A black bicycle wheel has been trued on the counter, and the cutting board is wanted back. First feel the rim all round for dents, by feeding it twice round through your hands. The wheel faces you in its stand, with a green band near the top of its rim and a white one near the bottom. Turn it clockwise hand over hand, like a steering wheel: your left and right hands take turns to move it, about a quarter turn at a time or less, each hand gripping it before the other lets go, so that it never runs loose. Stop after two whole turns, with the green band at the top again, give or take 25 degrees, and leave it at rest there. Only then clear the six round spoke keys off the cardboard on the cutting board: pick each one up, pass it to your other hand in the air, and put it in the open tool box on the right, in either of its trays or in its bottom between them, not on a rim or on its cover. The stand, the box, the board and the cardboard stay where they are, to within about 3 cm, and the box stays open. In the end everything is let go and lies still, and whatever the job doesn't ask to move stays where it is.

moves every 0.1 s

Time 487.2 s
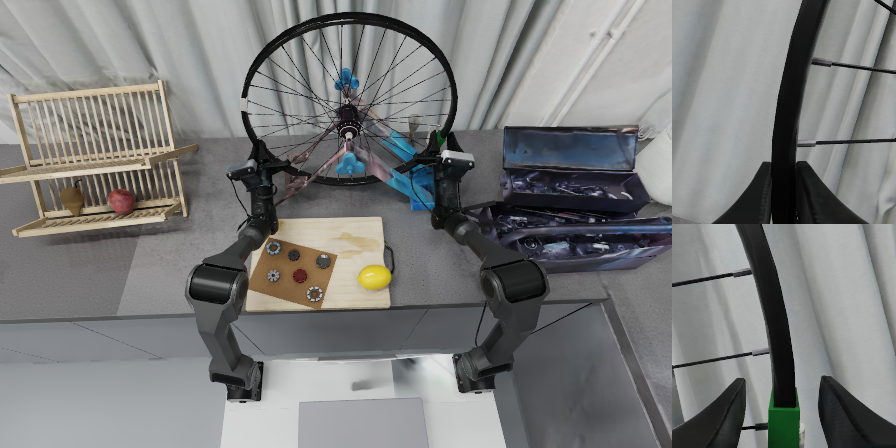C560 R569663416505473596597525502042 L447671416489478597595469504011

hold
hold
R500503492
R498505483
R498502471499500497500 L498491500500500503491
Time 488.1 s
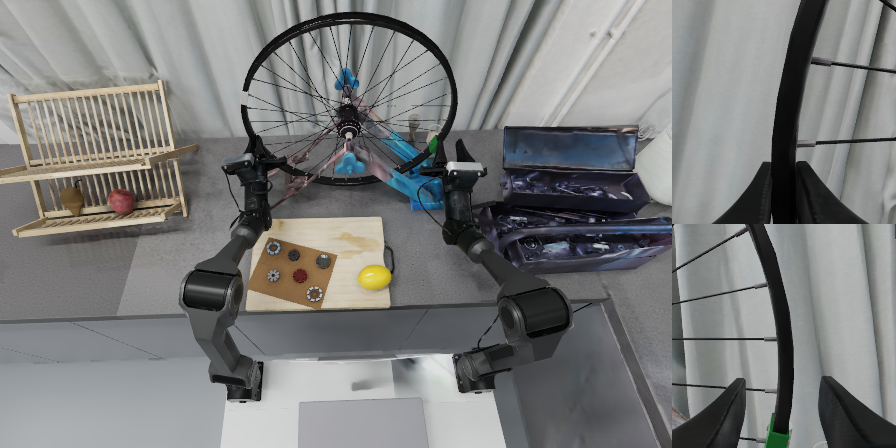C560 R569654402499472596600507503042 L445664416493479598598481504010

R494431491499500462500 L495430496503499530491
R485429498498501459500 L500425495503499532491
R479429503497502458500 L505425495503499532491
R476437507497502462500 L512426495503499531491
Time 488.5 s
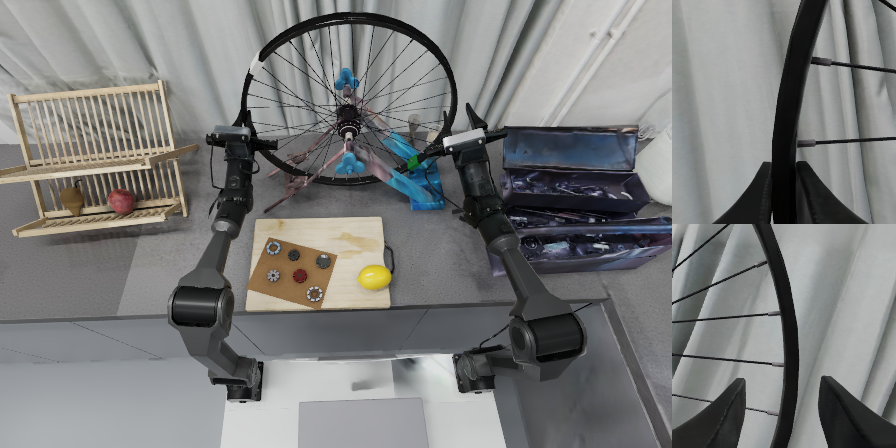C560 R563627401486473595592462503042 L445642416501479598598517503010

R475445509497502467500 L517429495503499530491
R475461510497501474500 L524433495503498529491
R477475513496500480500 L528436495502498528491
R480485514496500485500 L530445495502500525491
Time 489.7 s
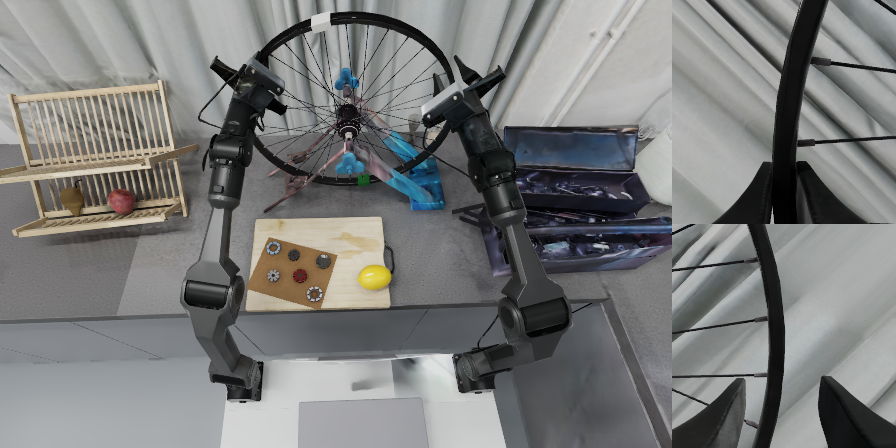C560 R552607404477481595569428502042 L461608416514484598571570501010

R497502502 L501496499501501498491
L501496499501501497491
L501497500501501497491
L501497500
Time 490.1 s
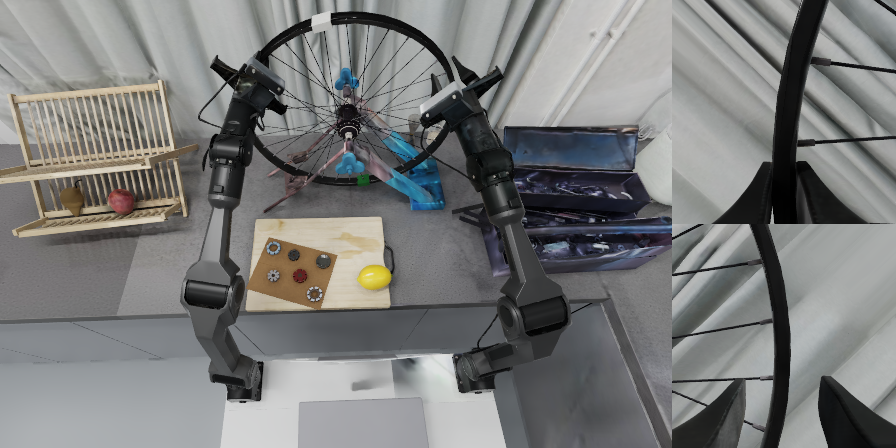C560 R552608405477481595570429503042 L462608416514484598571571501010

L500497499
L500497499
L500498500
L501498500
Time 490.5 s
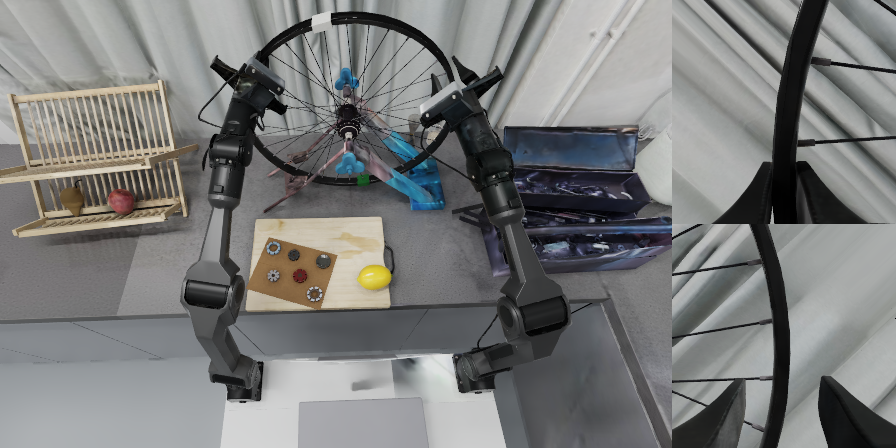C560 R552608405477481595570429503042 L462608416514484598571571501010

R498498503500500499500 L500497500
R496496507501500498500 L500497500
R494495514500500497500 L500497500
R493495519500500496500 L500498499
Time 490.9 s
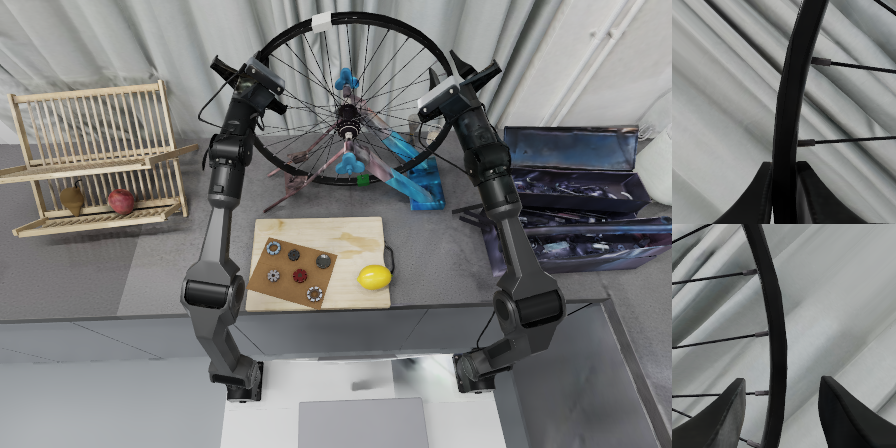C560 R550606408476480595569428502042 L462608416514484598571571501010

R493497519499500497500 L500497499
R495498516 L500498500
R496498513 L500498500
R497496511 L500498500
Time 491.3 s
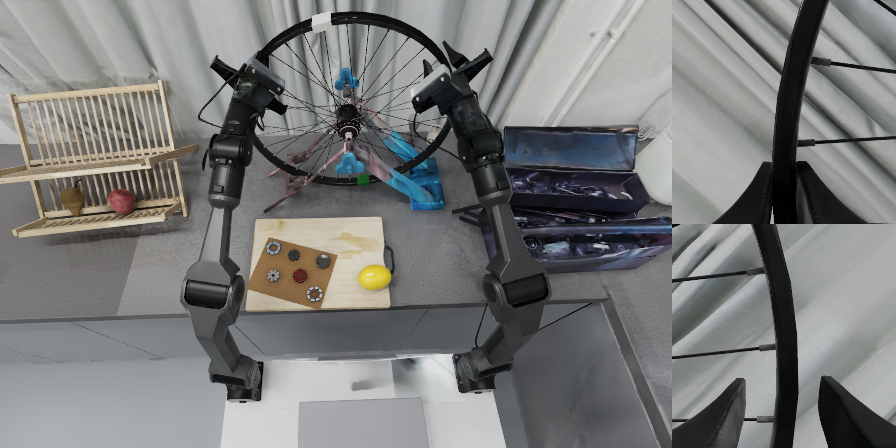C560 R548606414476482595568426503042 L462608416514484598571571501010

R498496505 L500498500
R499496501 L500498500
R500496497 L500498500
R500495496 L500498499
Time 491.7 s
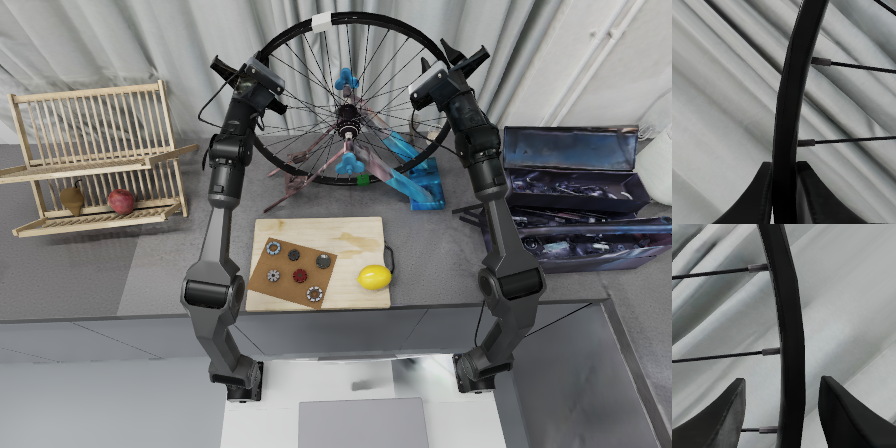C560 R548606416476483596567426503042 L462608416514484598571571501010

R500495495 L500498500
R500494495 L500498500
R500495496 L500498500
R501495496 L500498499
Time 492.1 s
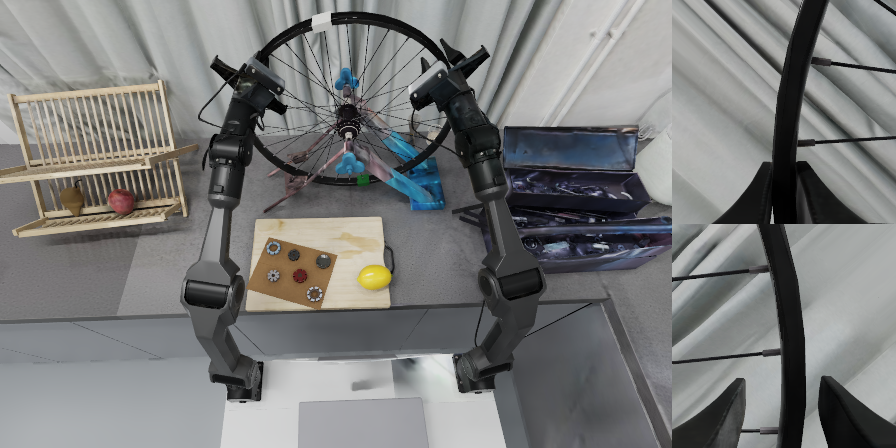C560 R548606416476483596567426504042 L462608416514484598571570501010

R501496496 L500498500
R501496496 L500498500
R501497497 L500498499
L500498499
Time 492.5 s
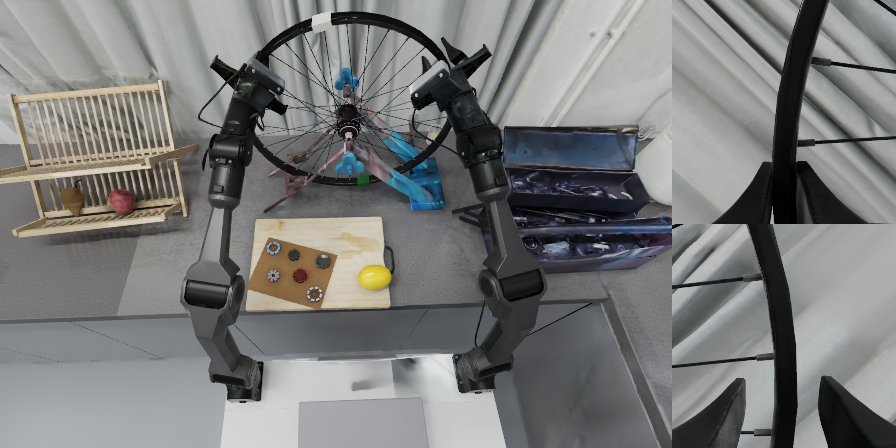C560 R548605415476482595568426503042 L462608416514484598571570501010

L500498500
L500498500
L500498499
L500498500
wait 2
L500498500
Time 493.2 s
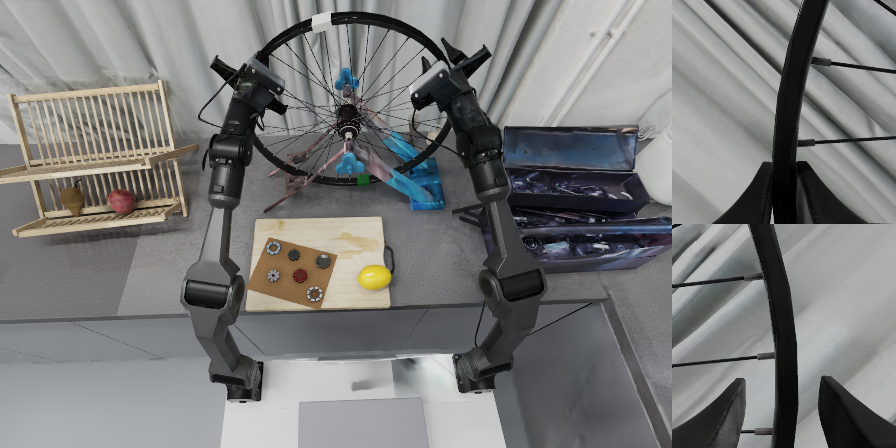C560 R548605415476482595568426503042 L462608416514484598571570501010

L500498500
L500498499
R500499500500500500460 L500498500
R500500500500500500460 L500498500
R500500500500500500474 L500498500
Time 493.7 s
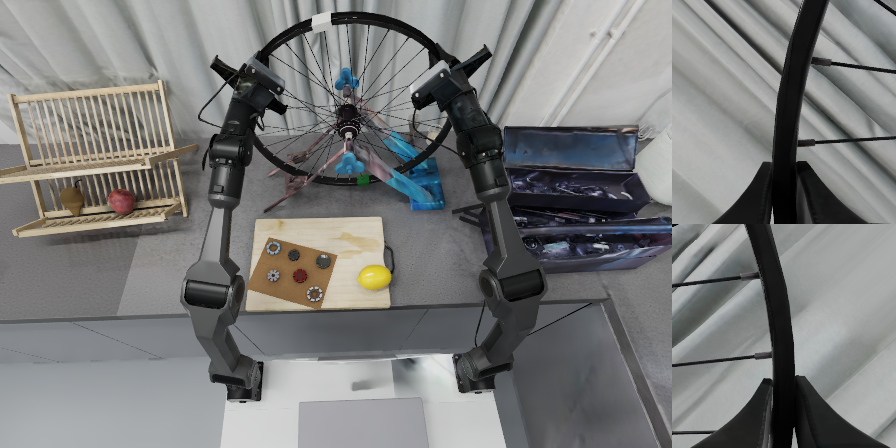C560 R548605415476482595568427503011 L462608416514484598571570501010

R500500500500500500489 L500498500
R499500500500500499489 L500498499
R499501500500500499489 L500498499
L500498500
L500498500
L500498499
L500498499
L500498500
L500498500
L500498499
L500498500
L500498500501500498533
L500498499501500498533
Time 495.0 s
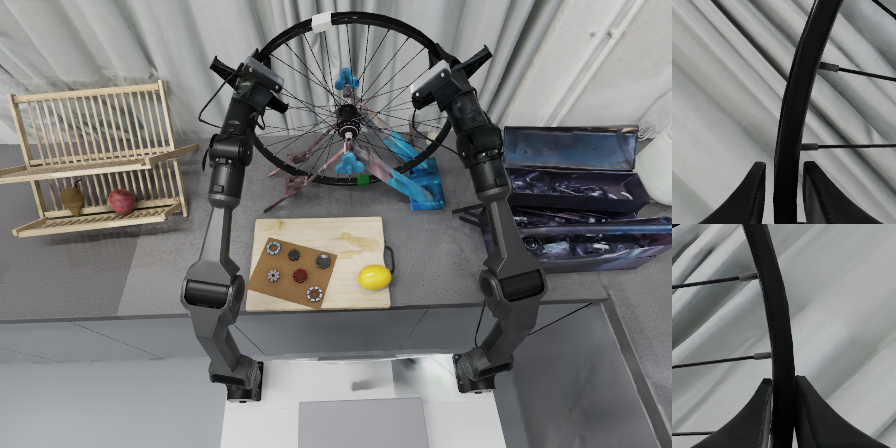C560 R548605415476482595569428504012 L462607416515482597577564500028

L500499499501500502523
L500503500500498510500
L500505501500497511500
L499505501500497509500
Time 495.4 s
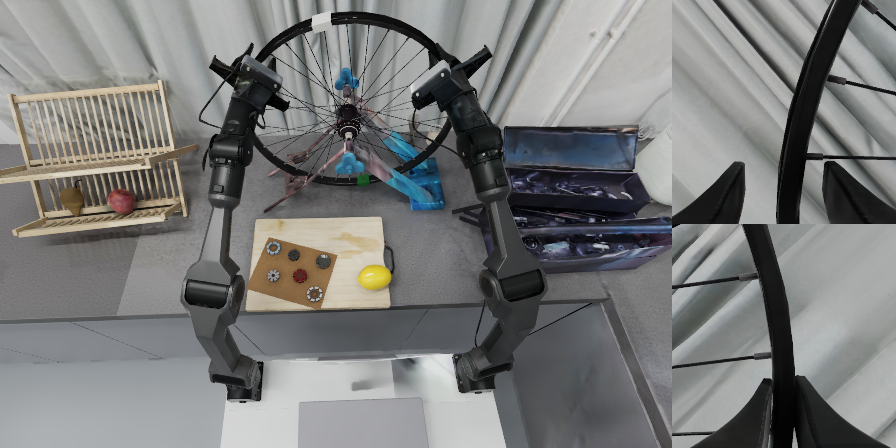C560 R548605415476482595569428504012 L462606416515481597577564501042

L499504501499498506500
L498505493499499504500
L497506485
R507506501500501504490 L494507475500500499500
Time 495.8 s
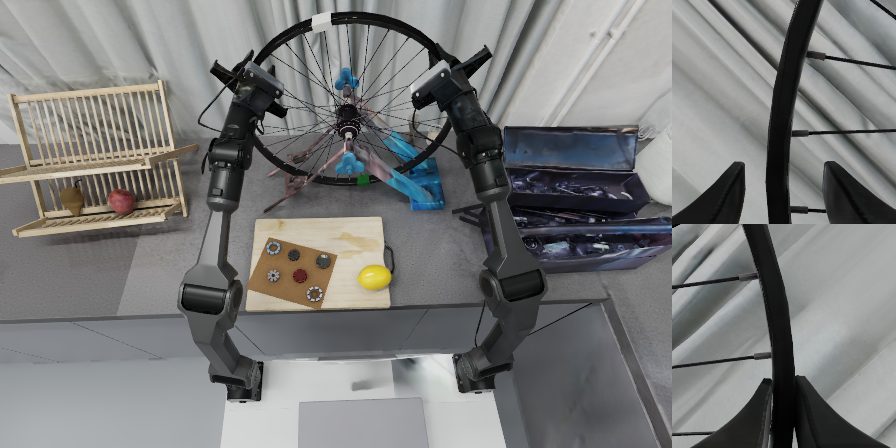C560 R548605415476481595569428503011 L461609413515485598573569500042

R514513501500501508490 L492505468502500496500
R523525501500500516490 L485519471502501487500
R530536501500500522490 L480534478502501479500
R534548502500500528490 L474551489501501472500
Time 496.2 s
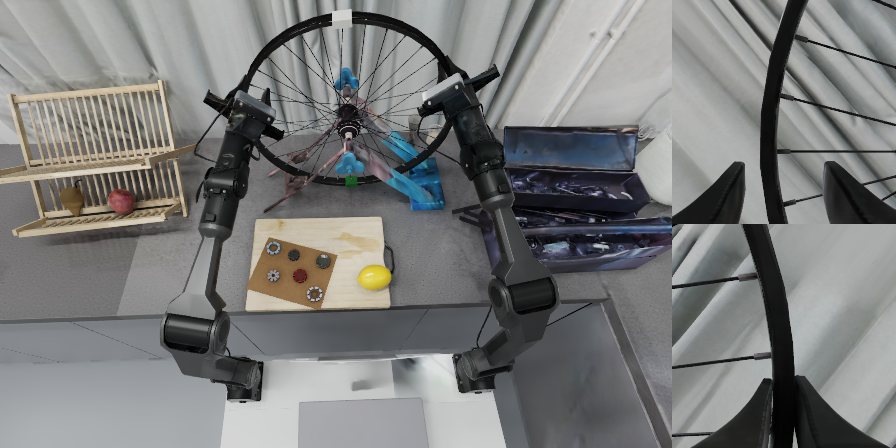C560 R556614415481477595582442502011 L457617403513482598581559500042

R535556502500500531490 L471560496500501467500
R531563503500499534490 L474567501501502463500
R526567503499499535490 L478569503501502461500
R519569503499498535490 L485570505502502460500
